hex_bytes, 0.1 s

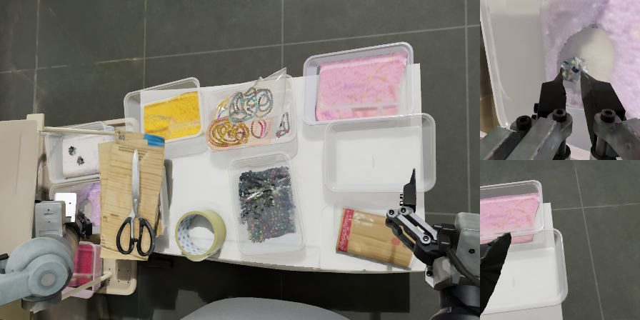R 96 499 5, 8 61 79, 100 0 -9, 92. L -650 706 -87, -52 83 18, 85 53 0, 12. Camera 700, -33 94 5, 94 33 0

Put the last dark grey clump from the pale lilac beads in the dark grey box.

8008008008008008000017F97FF7B27FE7FC828FFF
